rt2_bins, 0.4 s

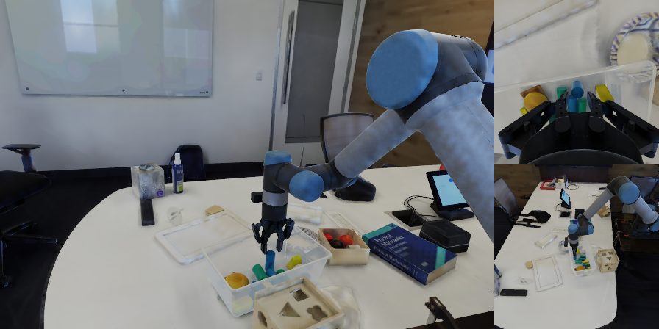R 606 282 86, -5 -1 -100, 6 -100 0, 40. Camera -155 625 650, 90 -29 -34, -29 -96 6

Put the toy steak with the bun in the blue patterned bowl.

0 113 176 170 117 118 94 62
